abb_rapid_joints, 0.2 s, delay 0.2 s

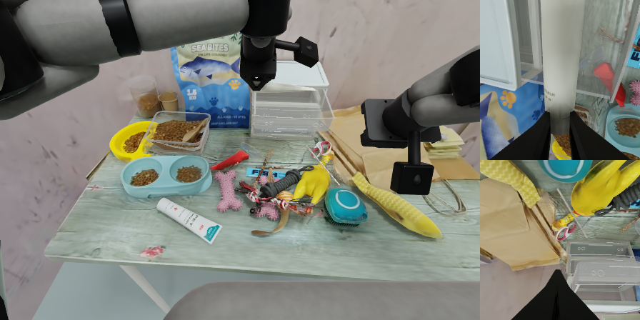R joints -92 84 -84 -136 -48 -30 -51, 393 -176 192, 49 -3 -87, 4 100 -1, 0. L joints -78 32 -63 -111 -9 65 -69, 549 27 220, 38 -2 -92, -92 5 -38, 16. Torso joints 480. Base. Camera 65 61 478, 70 0 -72, 0 -100 0
T_ROB_R: MoveAbsJ [-92.0,84.5,-83.6,-135.6,-47.8,-30.0,-51.4], vmax, fine, tool0;
T_ROB_R: g_MoveTo 0.0;
T_ROB_L: MoveAbsJ [-78.4,32.3,-62.6,-110.6,-8.8,64.9,-69.2], vmax, fine, tool0;
T_ROB_L: g_MoveTo 15.5;
Set_torso [480.0];
Set_base [0.0,0.0,0.0];

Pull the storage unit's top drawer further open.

T_ROB_R: MoveAbsJ [-94.5,96.4,-89.3,-142.4,-57.0,-29.0,-45.8], vmax, fine, tool0;
T_ROB_L: MoveAbsJ [-78.5,24.2,-62.9,-103.8,-10.3,65.4,-69.8], vmax, fine, tool0;
T_ROB_L: g_MoveTo 8.5;
Set_base [0.0,0.0,-0.3];
